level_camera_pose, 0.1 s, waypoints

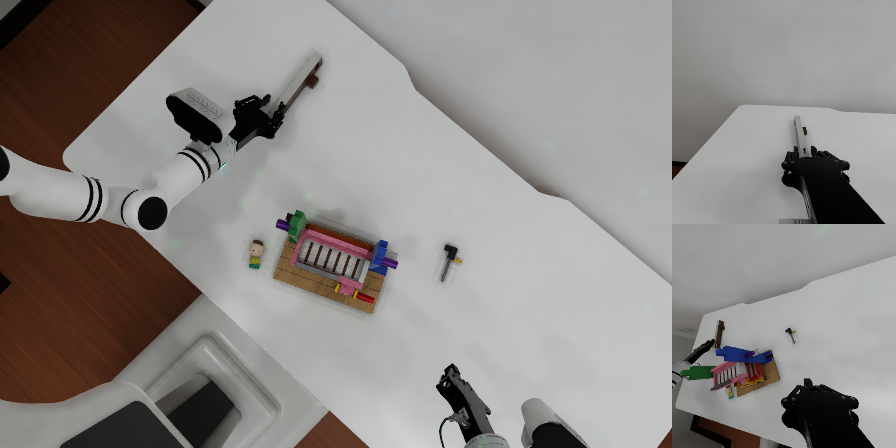R 172 681 -134, -5 87 48, 72 37 -59, 0. L -118 794 324, 48 55 68, 82 0 -58, 30. Camera 843, 0 99 13, 100 0 0
R543670217495587548572537441000 L470698331548555568582500442030

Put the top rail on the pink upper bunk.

R543670217495587549573537442000 L471699331548555568581500442031
